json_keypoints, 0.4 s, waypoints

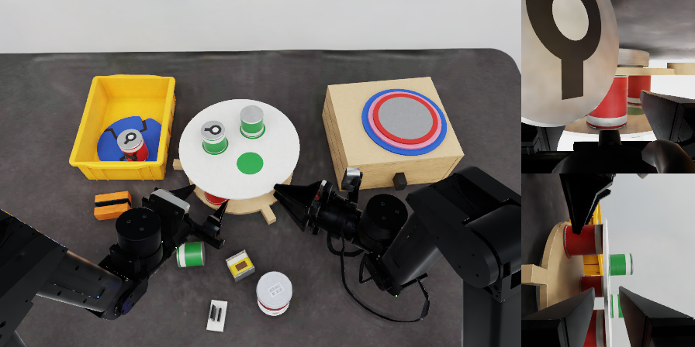R 346 -35 99, 48 88 -1, 4 -2 100, 24. L 359 98 57, 80 -51 -32, 53 85 -2, 68. Camera 6 -3 734, 51 0 -86, -1 -100 -1
{"right": {"points": [288.7, -140.6, 99.3, 345.3, -34.9, 76.8, 347.1, -35.7, 120.5]}, "left": {"points": [262.8, 158.8, 95.2, 382.4, 135.4, 56.5, 335.7, 60.6, 57.9]}}

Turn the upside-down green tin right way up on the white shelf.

{"right": {"points": [259.2, -173.1, 123.3, 326.9, -76.9, 91.1, 324.9, -70.9, 134.3]}, "left": {"points": [243.1, 172.9, 123.6, 361.9, 147.7, 83.7, 313.5, 73.8, 84.2]}}
